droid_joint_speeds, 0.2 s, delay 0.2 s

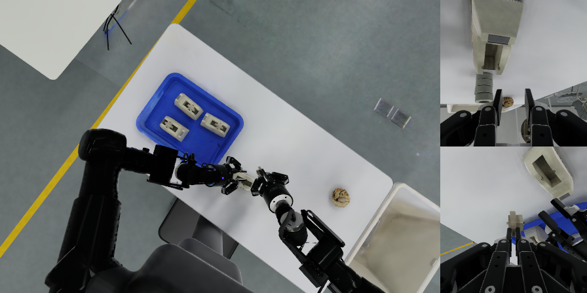R joints 62 -17 -6 90 88 -30 24, 335 -12 166, 29 40 -87, -82 57 -1, 8. L joints -46 21 12 -85 125 -2 10, 288 35 106, 35 -62 -70, 90 42 7, 30. Camera 306 148 1003, 3 2 -100, 56 -83 0

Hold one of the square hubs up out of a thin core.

[0.06, 0.01, -0.08, 0.00, 0.05, 0.06, 0.01, 1.00, 0.25, -0.09, -0.07, 0.20, 0.14, 0.48, 0.15, 0.66]
